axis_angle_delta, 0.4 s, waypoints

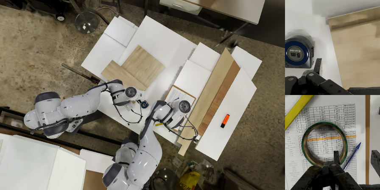R 486 -357 234, -8 4 -100, 2 100 3, 50. L 432 -89 101, -1 -4 -100, 33 94 -4, 88. Camera 412 -169 1309, 5 3 -100, 52 -85 0

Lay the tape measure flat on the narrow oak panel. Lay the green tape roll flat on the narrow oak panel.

right position: -0.3 -7.7 0.5; rotation: -0.38 -0.83 0.42 4.6; gripper: 4.5
left position: -2.1 -8.8 0.4; rotation: 0.57 -0.17 -0.81 3.3; gripper: 8.8
